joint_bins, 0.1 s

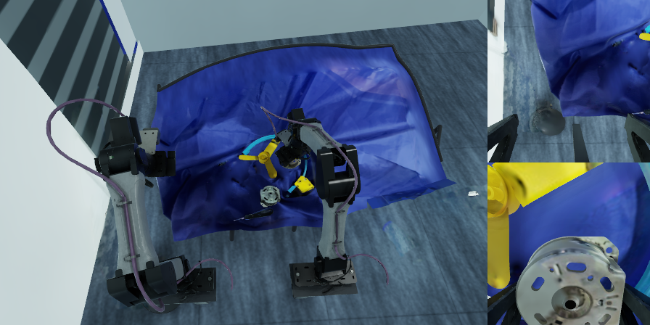R joints 6 123 91 -51 -4 -24, 432 -172 55, 13 8 -99, 51 -86 0, 74. L joints 12 74 90 -78 6 11, 276 271 310, 47 -1 -88, -1 -100 0, 90. Camera -129 33 992, 51 -2 -86, -5 -100 -1

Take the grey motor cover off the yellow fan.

128 129 126 130 128 129 195 128 128 128 128 128 128 255
